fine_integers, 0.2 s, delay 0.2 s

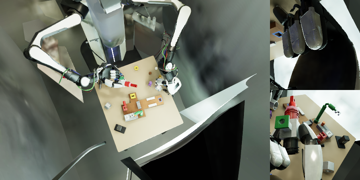R 336 -44 121, 76 39 -51, 63 -62 46, 30, tips 43 101 66, 46 45 72, 22 75 5, 35 74 -9, 46 75 -28. L 419 182 23, -2 -73 -69, 73 46 -50, 51, tips 37 -112 75, 39 -36 77, 22 -73 14, 36 -74 -2, 51 -73 -16. Camera 766 -135 1452, -26 10 -96, 37 93 0
33567,-4368,12102,23354,13426,15254,3039,4307,10122,6607,4575,4492,7213,2180,7459,518,3506,7444,-877,4619,7462,-2812,41921,18182,2289,10637,24106,-10501,5097,3716,-11238,7460,3915,-3588,7689,2198,-7319,1379,3553,-7398,-183,5050,-7315,-1603

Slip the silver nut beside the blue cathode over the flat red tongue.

33588,-4356,12131,23354,13419,15260,1527,4311,10140,6605,4575,4483,7216,2180,7459,518,3506,7444,-877,4619,7462,-2812,42015,17378,1717,10797,24012,-10503,2378,3848,-10475,7324,3933,-4220,7530,2196,-7319,1377,3552,-7398,-183,5050,-7315,-1603
